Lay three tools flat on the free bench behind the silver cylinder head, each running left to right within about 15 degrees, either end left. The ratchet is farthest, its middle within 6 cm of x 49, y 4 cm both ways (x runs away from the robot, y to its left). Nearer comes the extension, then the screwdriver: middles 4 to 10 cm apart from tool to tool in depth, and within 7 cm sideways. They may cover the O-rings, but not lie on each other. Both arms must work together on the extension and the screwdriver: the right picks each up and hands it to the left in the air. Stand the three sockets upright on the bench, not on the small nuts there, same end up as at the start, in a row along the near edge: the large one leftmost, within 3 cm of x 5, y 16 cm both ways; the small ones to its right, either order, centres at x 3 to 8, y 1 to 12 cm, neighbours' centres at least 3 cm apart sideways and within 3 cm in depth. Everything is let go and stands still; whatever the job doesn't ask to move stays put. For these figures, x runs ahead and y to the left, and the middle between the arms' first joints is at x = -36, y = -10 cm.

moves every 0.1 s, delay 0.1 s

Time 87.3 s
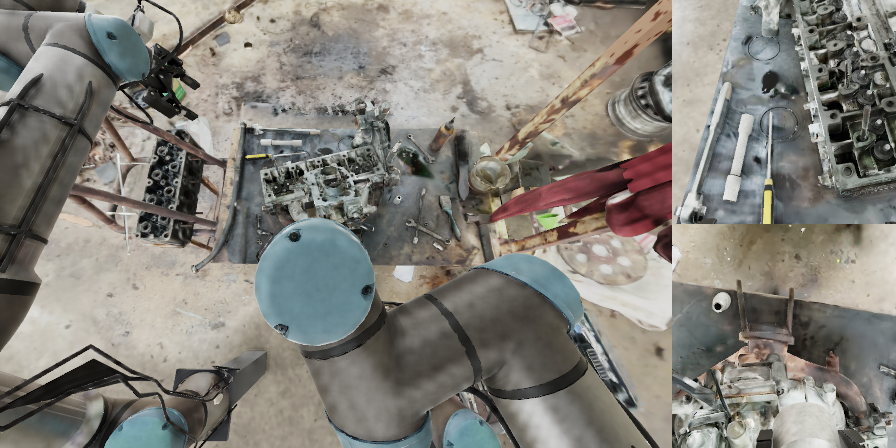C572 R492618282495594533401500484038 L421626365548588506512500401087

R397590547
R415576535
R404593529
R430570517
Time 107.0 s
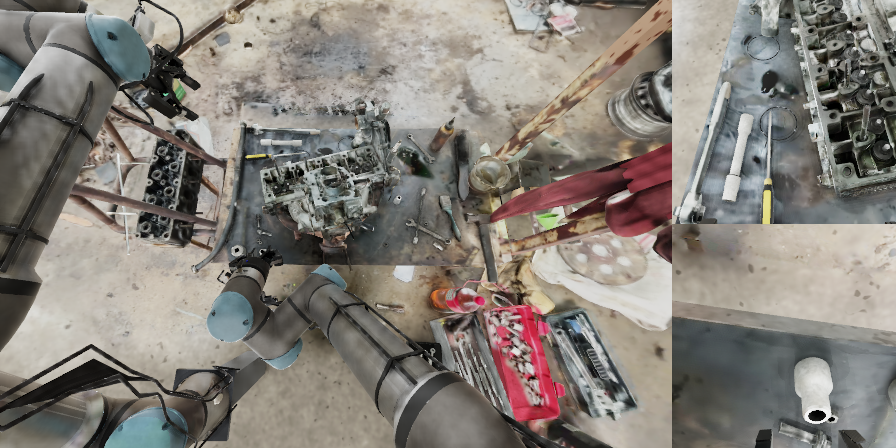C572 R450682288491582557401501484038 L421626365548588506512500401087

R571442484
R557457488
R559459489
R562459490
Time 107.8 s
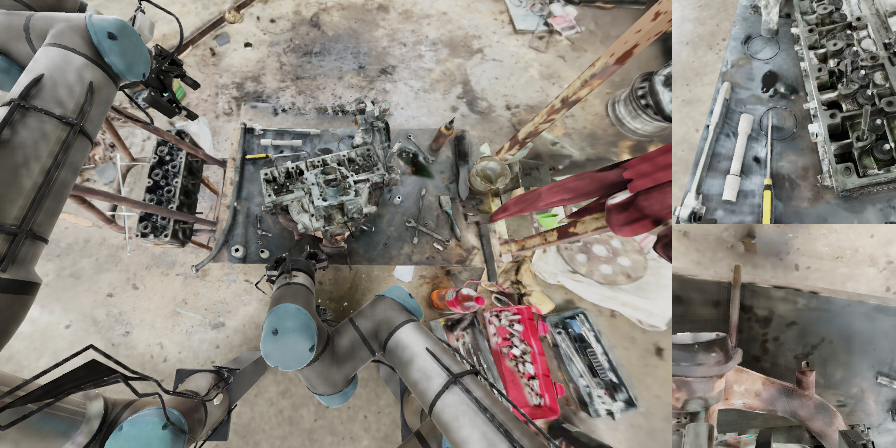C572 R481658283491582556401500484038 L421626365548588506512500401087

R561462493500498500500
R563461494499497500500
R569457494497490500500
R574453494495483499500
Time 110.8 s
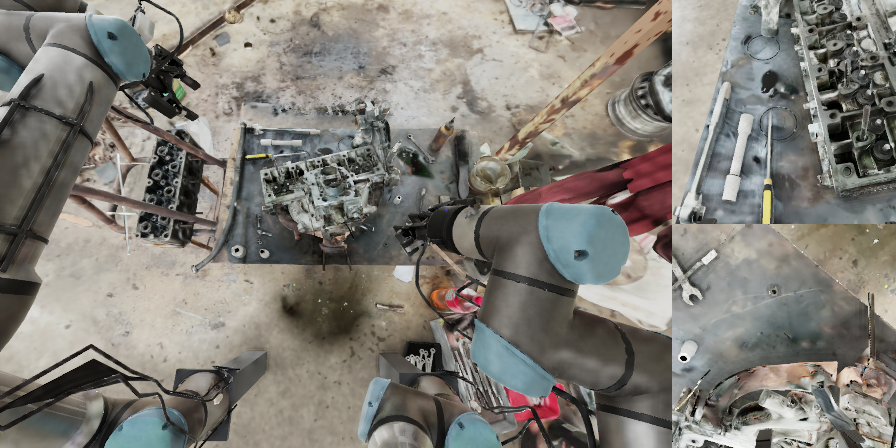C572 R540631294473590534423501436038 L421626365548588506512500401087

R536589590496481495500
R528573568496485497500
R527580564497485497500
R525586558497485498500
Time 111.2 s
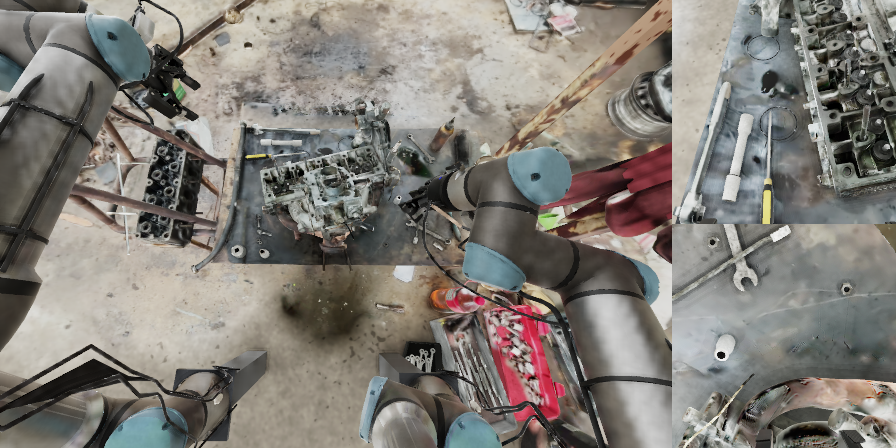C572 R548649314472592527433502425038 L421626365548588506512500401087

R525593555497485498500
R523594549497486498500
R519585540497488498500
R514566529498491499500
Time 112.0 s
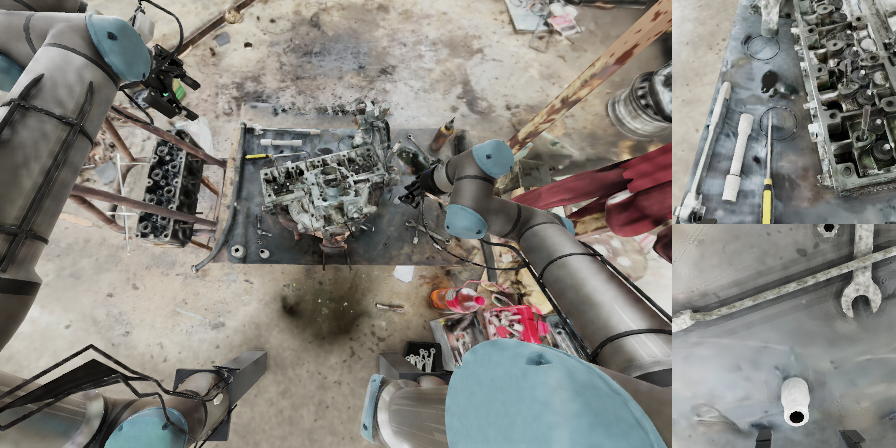C572 R556681333471594518448500415038 L421626365548588506512500401087

R500505501
R500503500
R500502500
hold
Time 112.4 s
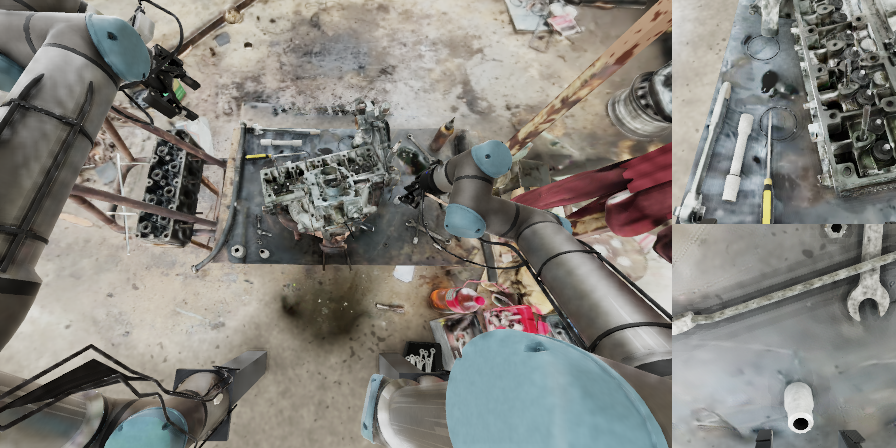C572 R557683334470594517449500414038 L421626365548588506512500401087

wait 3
R499503500
R498507501
R498513501
R496518501
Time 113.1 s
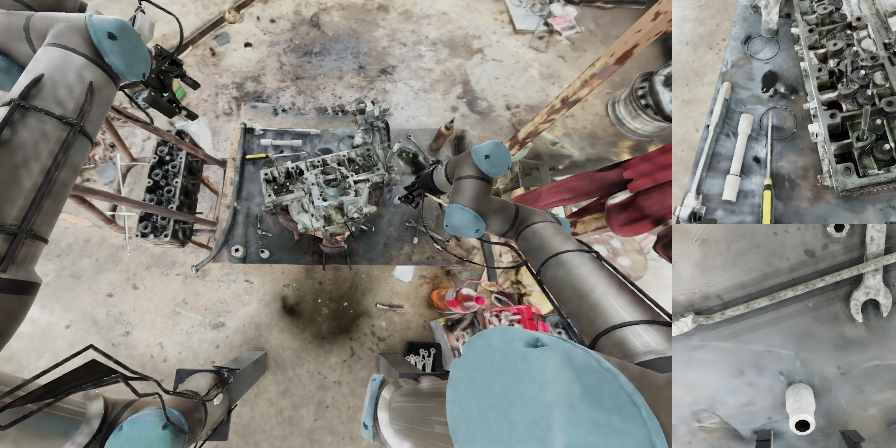C572 R557684334470594518449500414038 L421626365548588506512500401087

R496521502
R496518501
R496519501
R496520501
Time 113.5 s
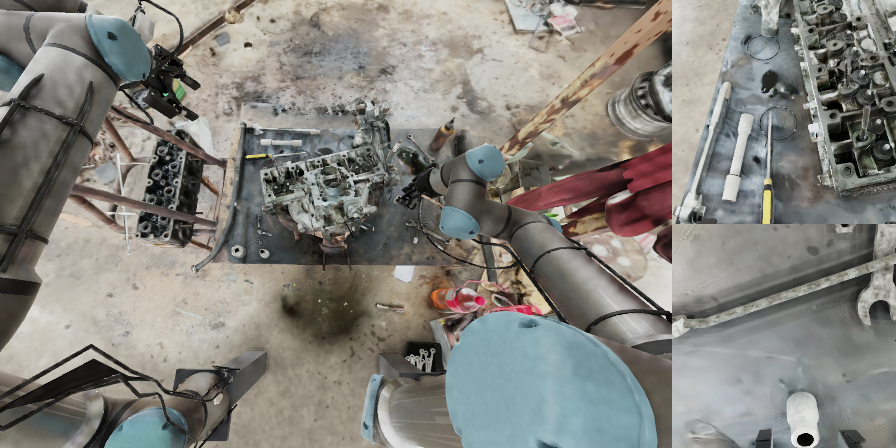C572 R556688335470594518449500414038 L421626365548588506512500401087

R496522501
R496518501
R497516501
R497513501
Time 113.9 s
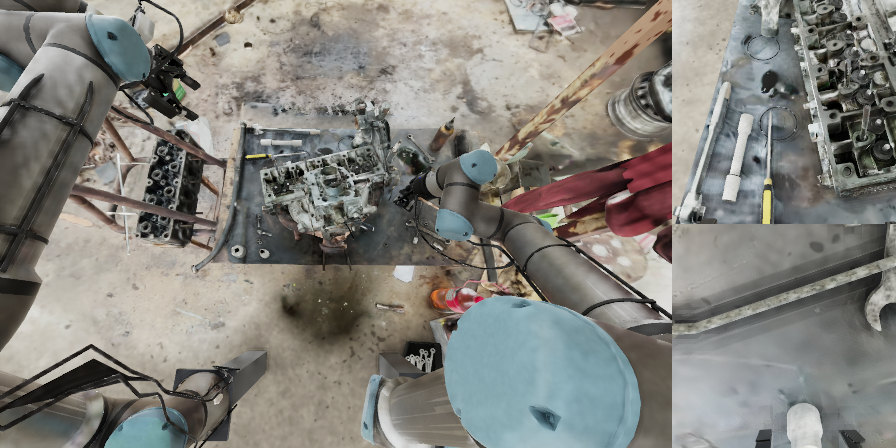C572 R555693335470594518449500414038 L421626365548588506512500401087

R498510500
R498508500
R498505500
R499503499
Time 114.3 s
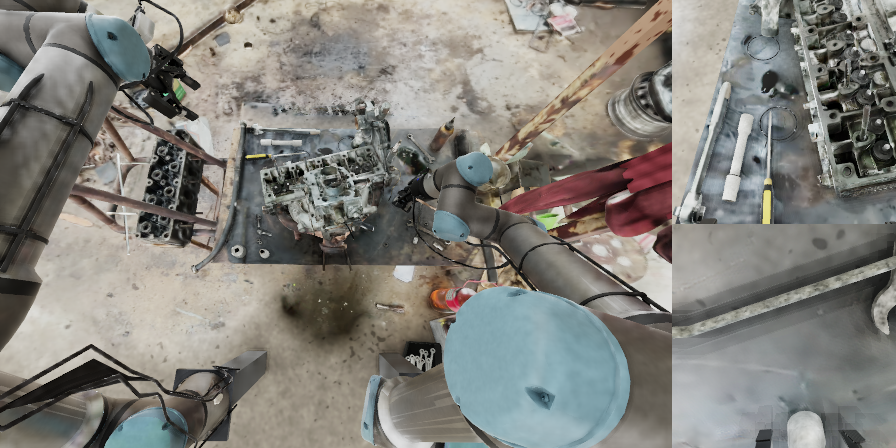C572 R555695335470594518449500414038 L421626365548588506512500401087

R499502499500500500461
R499501499500500500461
R499501499500500500461
hold
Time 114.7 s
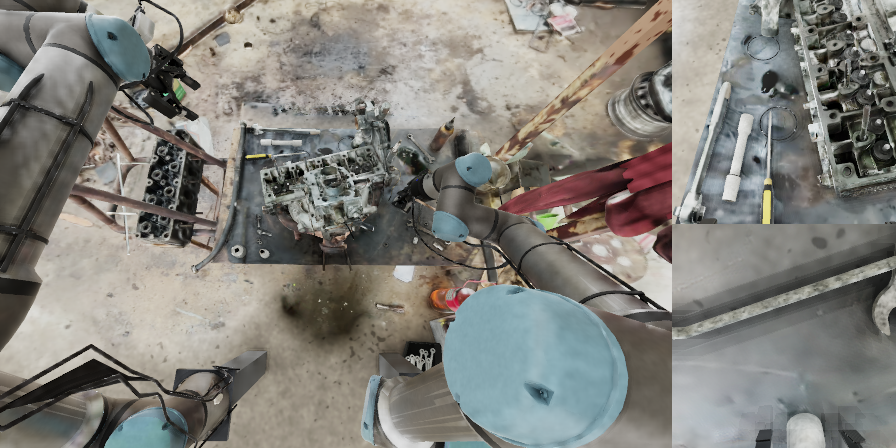C572 R555696335470594518449500414034 L421626365548588506512500401087

R501493499500500500470
R502486499500500500481
R503474489500500500481
R503462480500500499481
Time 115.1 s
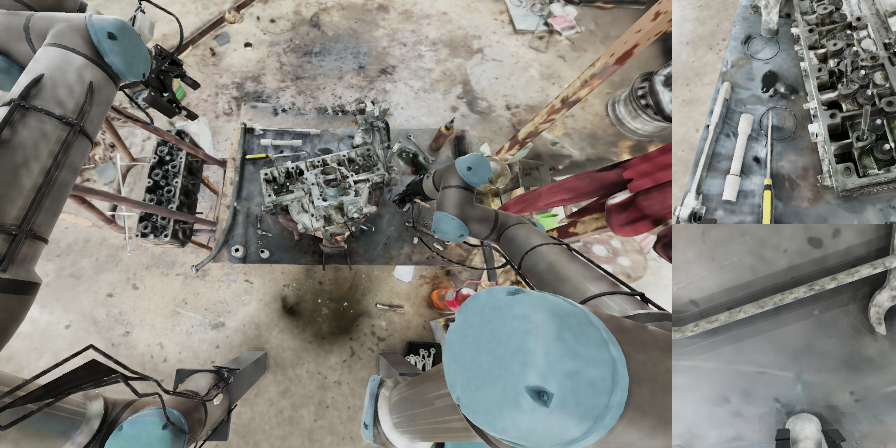C572 R554695335470594517449500414019 L421626365548588506512500401087

R500453463
R495449447
R489446436500502500490
R483446429500504500490
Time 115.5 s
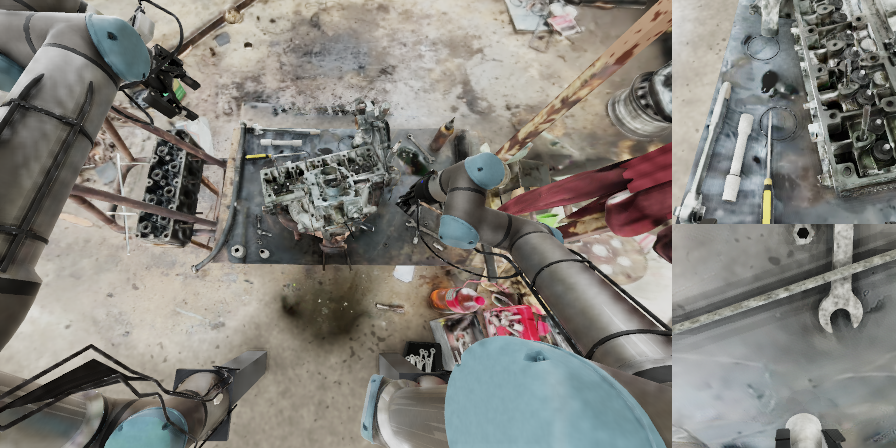C572 R554685327471594517449500414019 L421626365548588506512500401087

R486459444500504500490
R481460443500512500490
R478459442500518500490
R472455438500525500490
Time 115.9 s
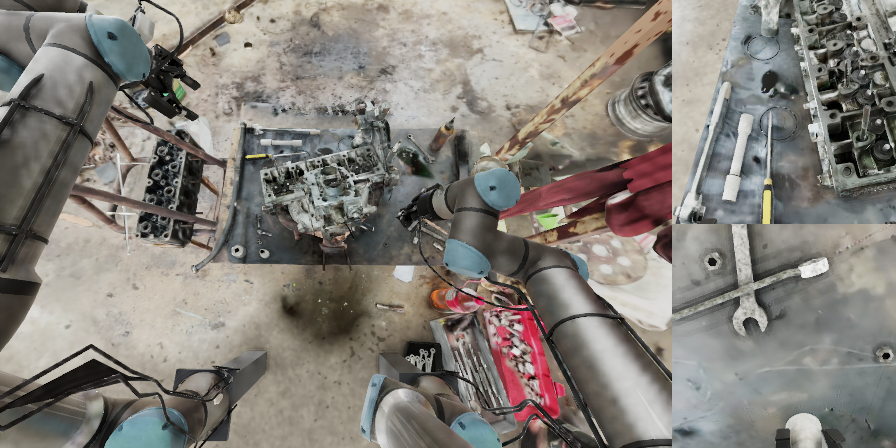C572 R550674312472594518445500417019 L421626365548588506512500401087

R466452434500529500490
R461450433501532500490
R469462448501525500490
R466461449501525500490
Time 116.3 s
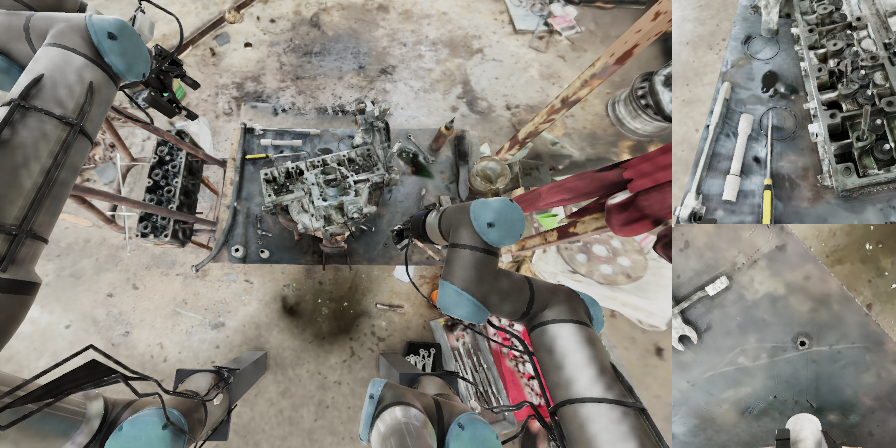C572 R543662297477594524427500431019 L421626365548588506512500401087

R463460450500526500490
R457456446500528500490
R450452445500531500490
R461462457501524500490
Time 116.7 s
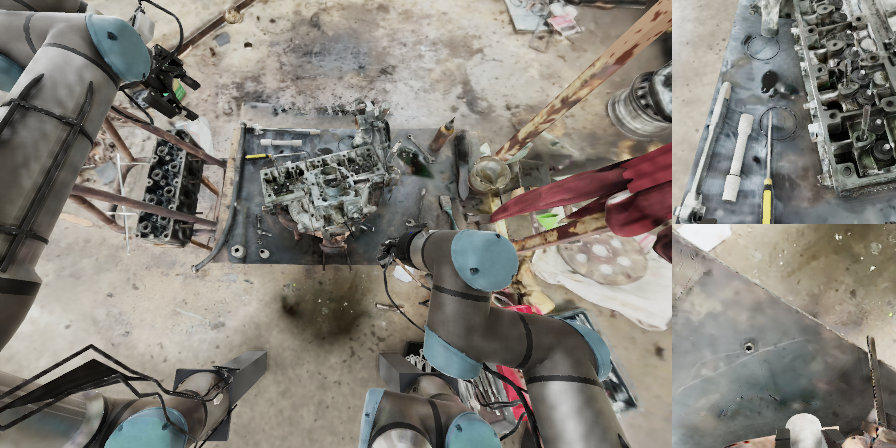C572 R533653285483594529414500449019 L421626365548588506512500401087

R458460457501525500490
R455457459501526500490
R448453456501528500490
R446453458501528500490
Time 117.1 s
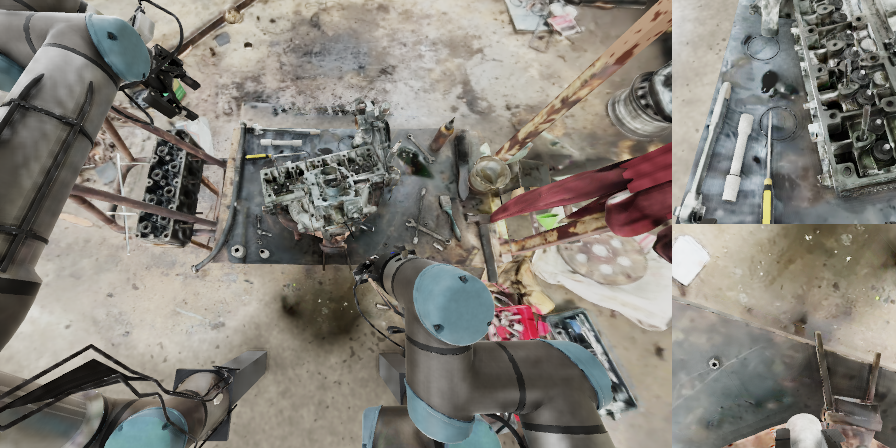C572 R523644274490594532405500469019 L421626365548588506512500401087

R447455461501527500490
R455461469501523500490
R462468475501519501490
R473477482501514500490
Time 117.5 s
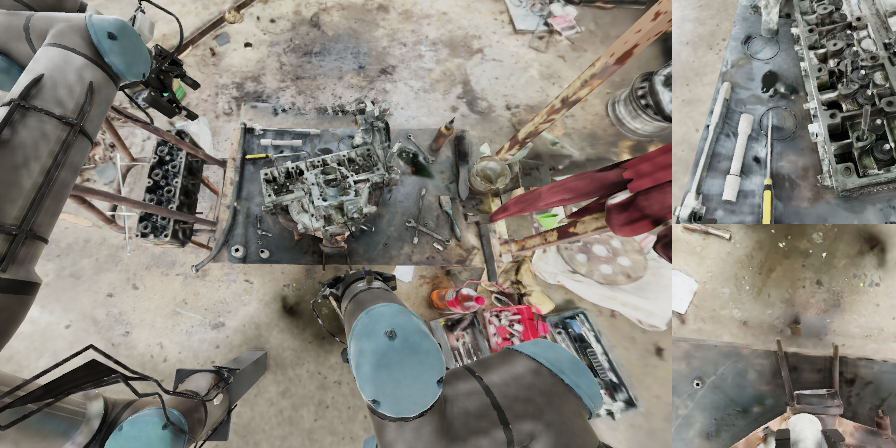C572 R510633264497594533400500491019 L421626365548588506512500401087

R481483488501510500490
R488489493500506500490
R493493496500503500490
R496496498
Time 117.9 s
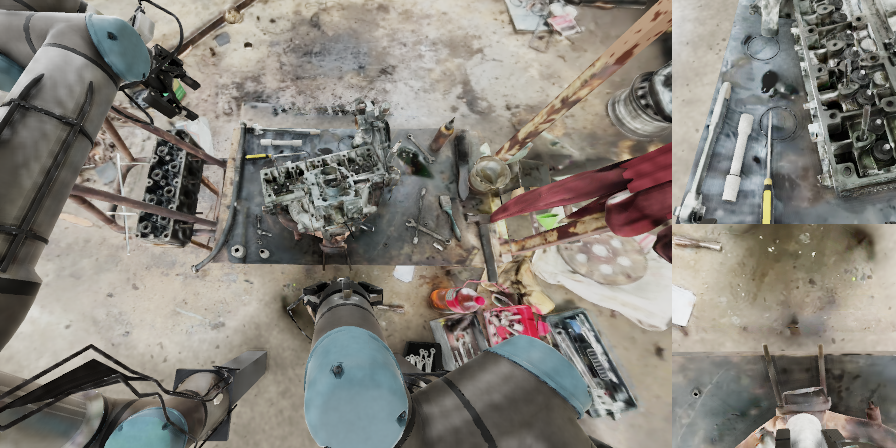C572 R505629261500594534400500500019 L421626365548588506512500401087

R498497499
R499498500
R500498500
hold
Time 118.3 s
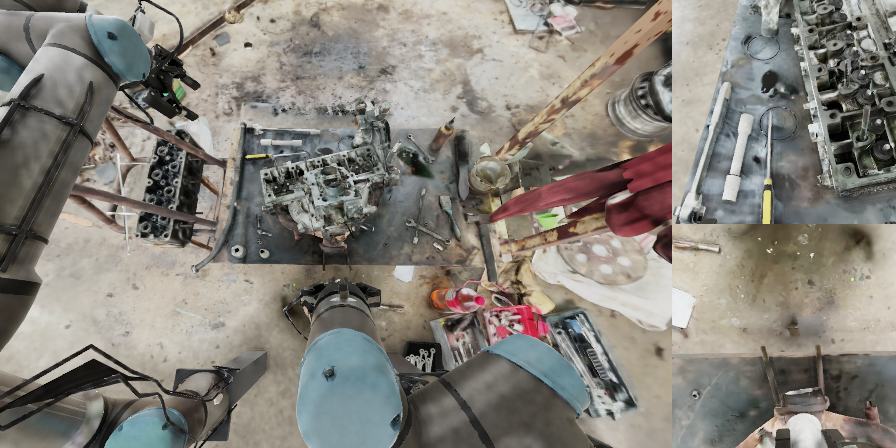C572 R504628261501594534400500501019 L421626365548588506512500401087

hold
R497501504
R489509514
R476521527
R460537542
R444555554
R431574561
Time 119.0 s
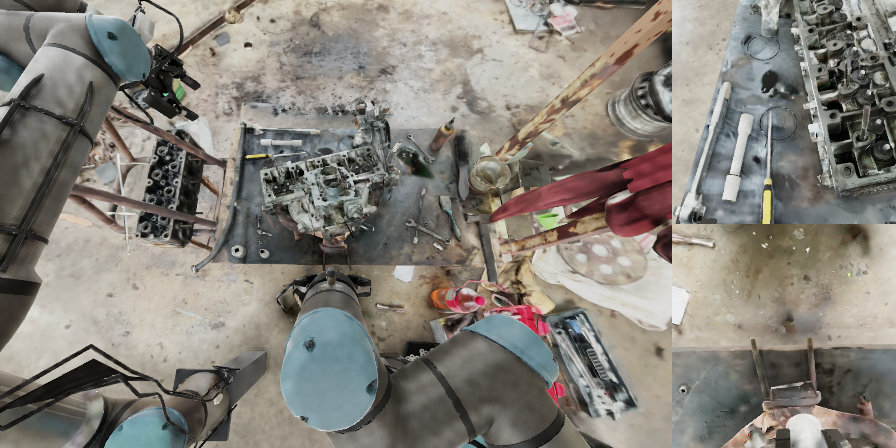C572 R499633266501594534400500501019 L421626365548588506512500401087

R422593562
R437577547
R436588541
R436597534
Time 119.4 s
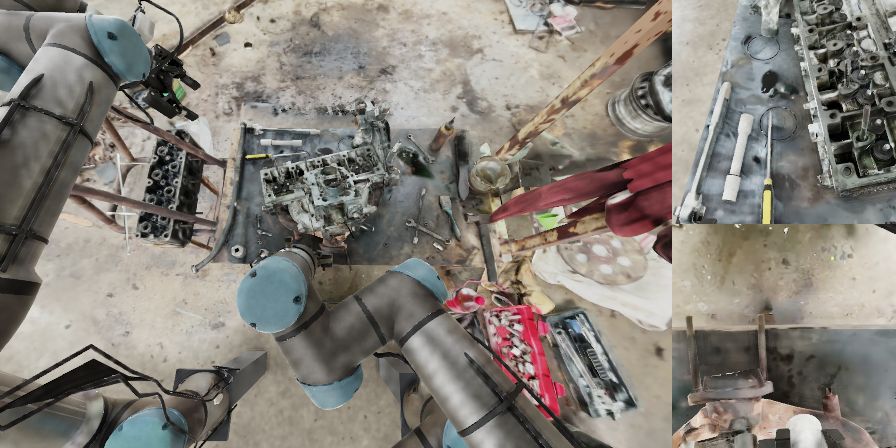C572 R482651280501594534400500501019 L421626365548588506512500401087

R435608528
R450587519
R455585513
R464575507
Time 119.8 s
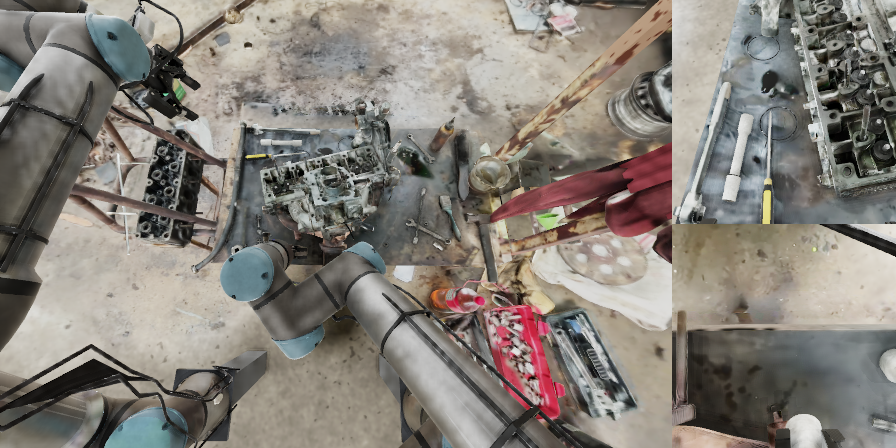C572 R468674288501594534400500501019 L421626365548588506512500401087

R472562504
R481544502
R489527500
R494515500
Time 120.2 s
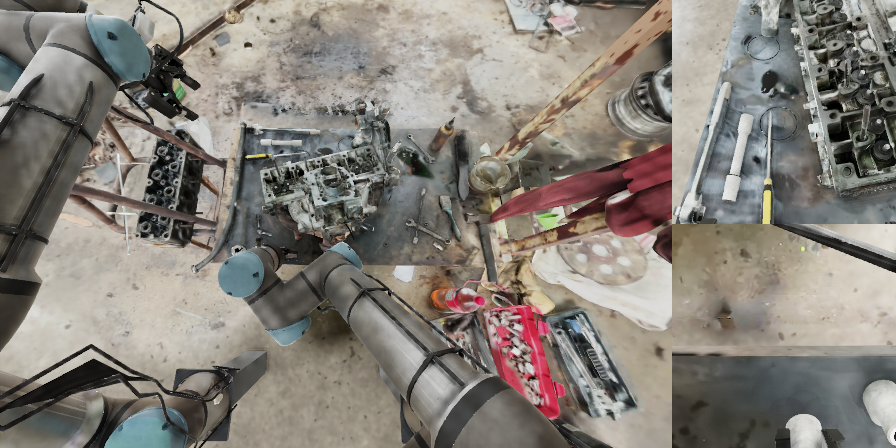C572 R461689289501594534400500501019 L421626365548588506512500401087

R497508500
R499504500
R499502500
hold
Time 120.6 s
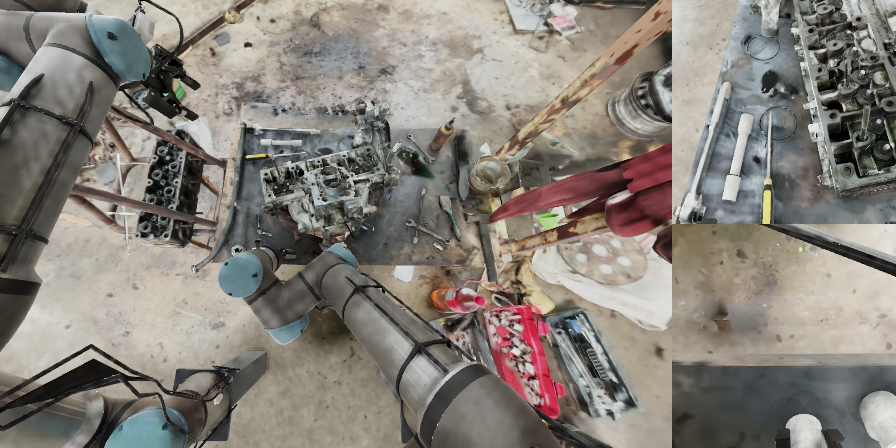C572 R459691289501594534400500501019 L421626365548588506512500401087

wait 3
R501504500
R501508500
R501511500
R501513499
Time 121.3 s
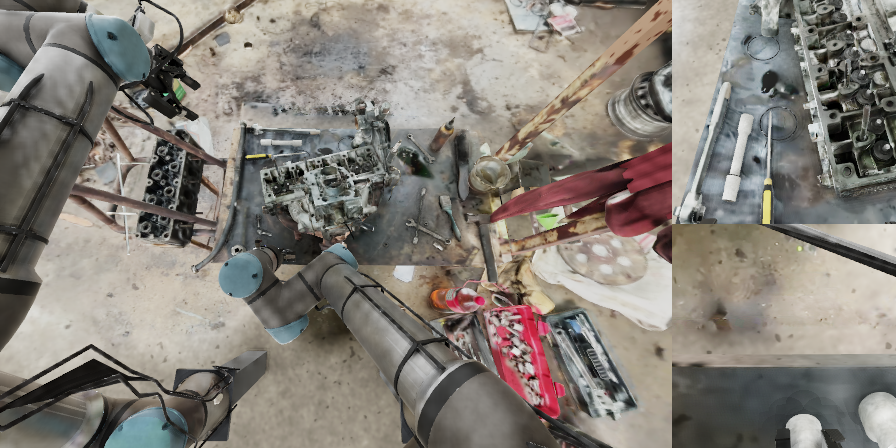C572 R459692289501594534400500501019 L421626365548588506512500401087

R501512499
R501510499
R501507499500500500514
R501504499500500500514
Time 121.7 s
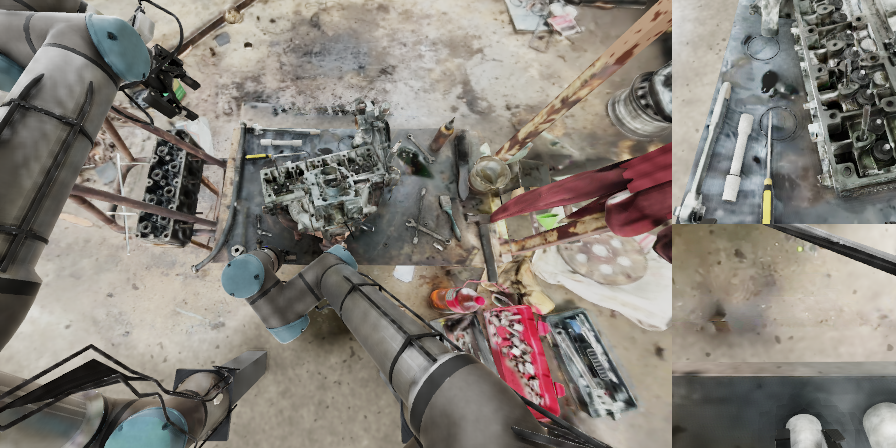C572 R459695289501594534400500501019 L421626365548588506512500401087

R501502499500500500514
R501501499500500500514
R501496500500500500513
R501491500
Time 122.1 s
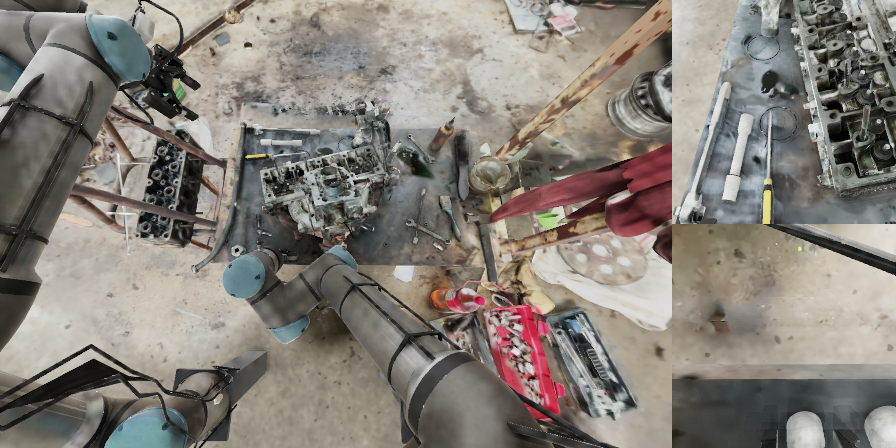C572 R459695289500594534400500501033 L421626365548588506512500401087

R501478500
R500466500
R497451501
R495440501
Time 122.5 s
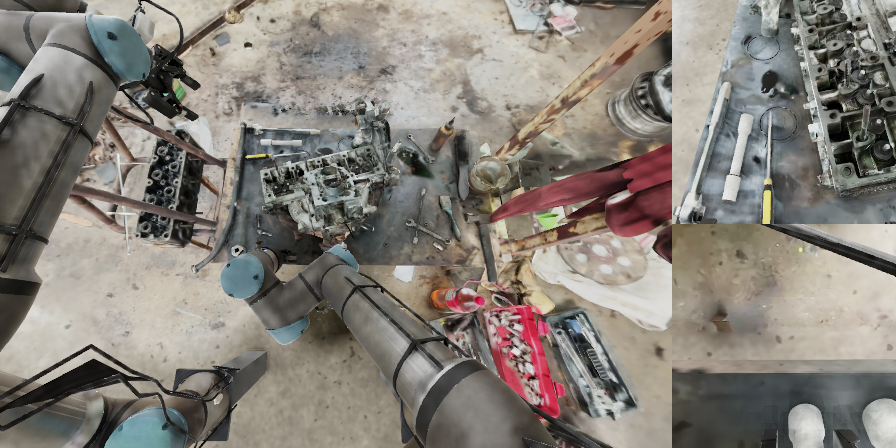C572 R460692289501594534400500501033 L421626365548588506512500401087

R492438501500500500540
R490439500500500500540
R490449500500500500540
R491457500500500500540
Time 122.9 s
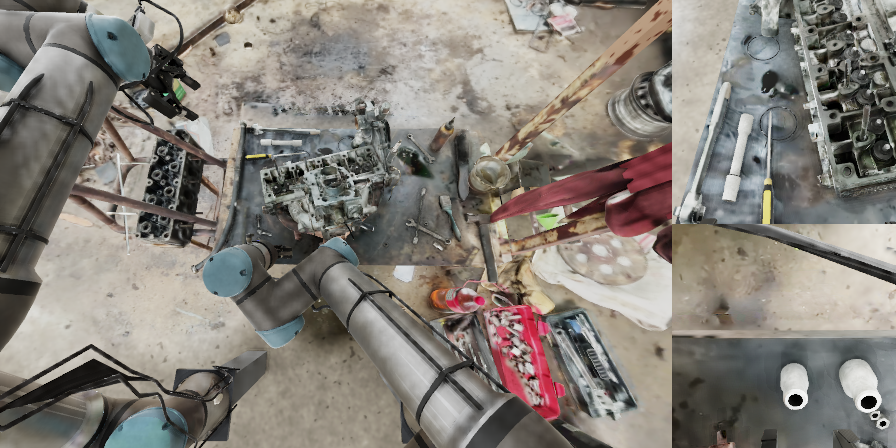C572 R458678289501594534400500501037 L421626365548588506512500401087

R493468500500500500540
R495477500500500500532
R497485500500500500517
R498490500500500500515
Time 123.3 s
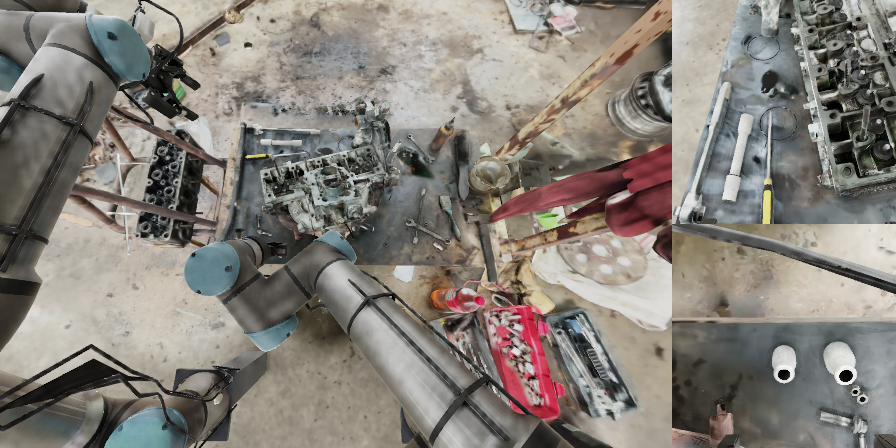C572 R456670289501594534400501501075 L421626365548588506512500401087

R499493500500500501510
R499495500
R499497500
hold
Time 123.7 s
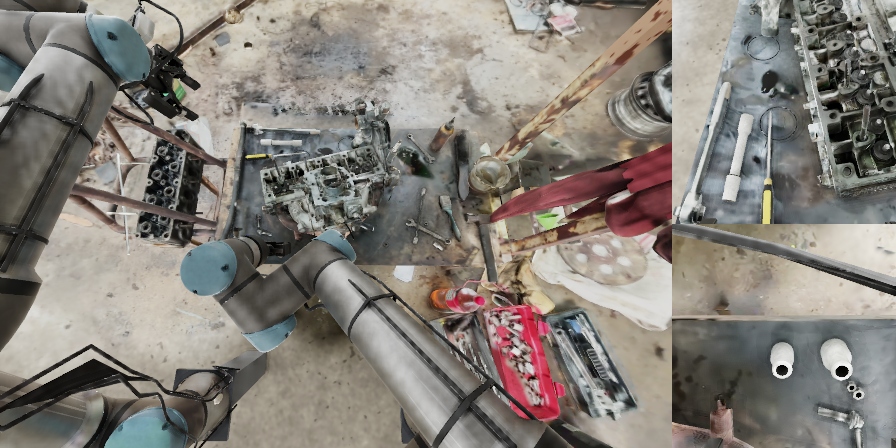C572 R456668289501594534400500501087 L421626365548588506512500401087

hold
hold
hold
hold
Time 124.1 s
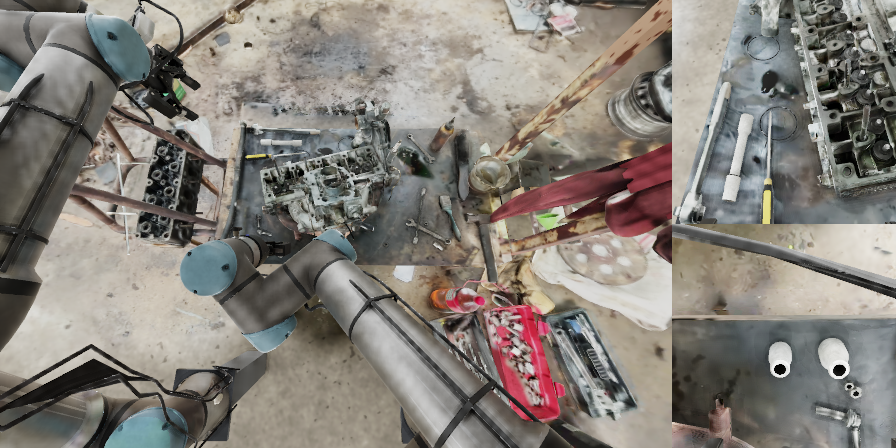C572 R456668289500594534400500501087 L421626365548588506512500401087

hold
hold
hold
hold
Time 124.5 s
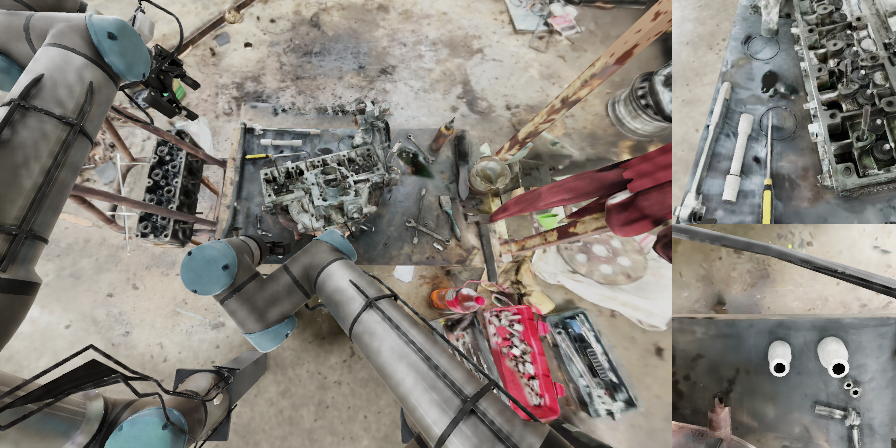C572 R456668289500594534400500501087 L421626365548588506512500401087

hold
hold
hold
hold
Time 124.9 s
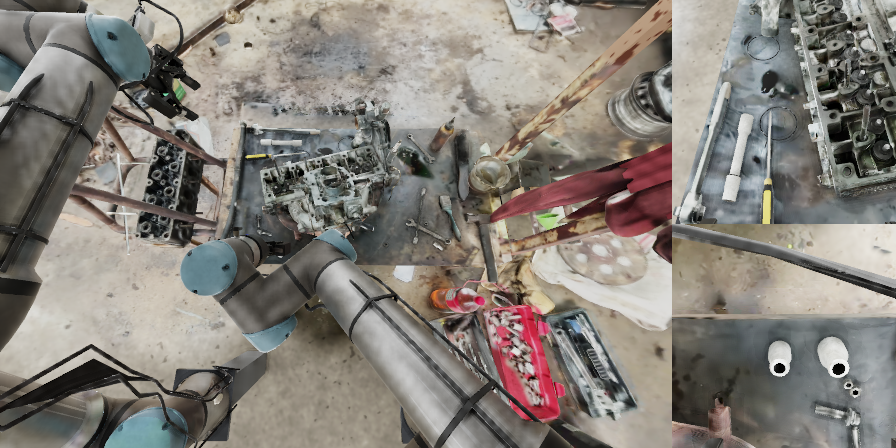C572 R456668289500594534400500501087 L421626365548588506512500401087

hold
hold
hold
hold
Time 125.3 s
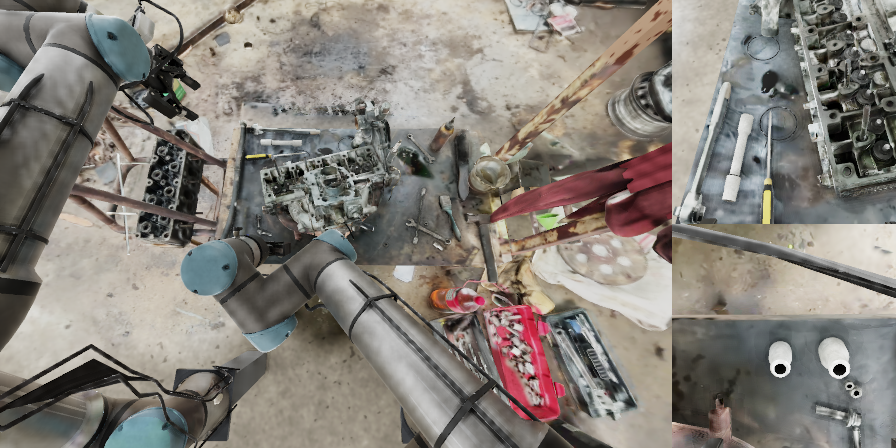C572 R456668289500594534400500501087 L421626365548588506512500401087

done
